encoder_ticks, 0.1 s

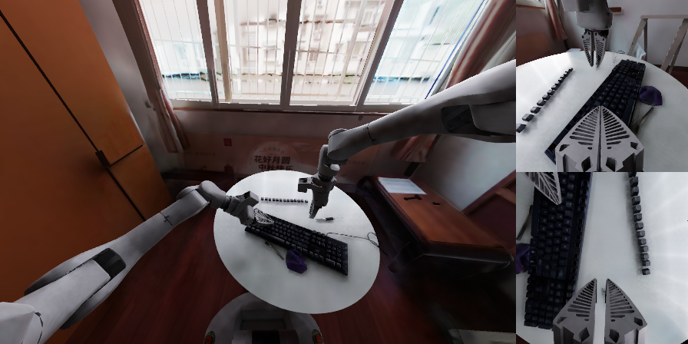R joints 63 -36 -142 -96 68 -44 30, 513 -244 53, 3 -1 -100, 95 -30 3, 21. L joints 27 40 38 -100 -11 27 -59, 475 -38 45, 7 -77 -63, -100 -8 -1, 0. Base. Camera 51 26 633, 82 -1 -57, -1 -100 0
2770,1636,434,955,2820,1544,2385,21,2357,2500,2483,907,1918,2357,1379,0,0,0,2048

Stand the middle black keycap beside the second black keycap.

2788,1585,446,861,2905,1480,2289,21,2357,2500,2485,909,1919,2362,1378,0,0,0,2048
